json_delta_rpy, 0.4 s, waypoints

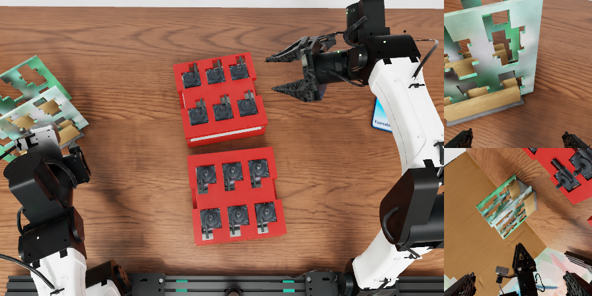R 403 -77 258, 13 87 -47, -62 -30 -72, 56. L 272 354 198, 80 28 -53, 29 -95 -7, 53. Camera 31 31 903, 32 0 -95, -1 -100 0

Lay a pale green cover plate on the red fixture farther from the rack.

{"right": {"rotation": {"roll": 0.1, "pitch": 0.1, "yaw": 0.0}, "grip": 0.58}, "left": {"position": {"x": -3.6, "y": 62.4, "z": -0.2}, "rotation": {"roll": -1.9, "pitch": -5.6, "yaw": 14.5}, "grip": 0.55}}
